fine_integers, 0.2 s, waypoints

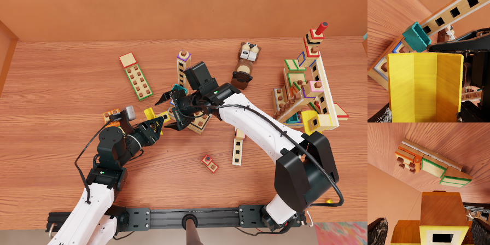R 318 94 160, -3 80 -60, -83 -36 -43, 69. L 298 115 156, 74 -58 -34, -12 -61 78, 42. Camera 60 34 796, 34 -1 -94, -3 -100 0
31820,9366,15965,-20212,10561,5666,6929,29803,11494,15550,20228,3188,9761,4176

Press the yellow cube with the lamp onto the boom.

31704,9290,14543,-20337,10946,5605,6948,29813,11492,15571,20277,3227,9857,0
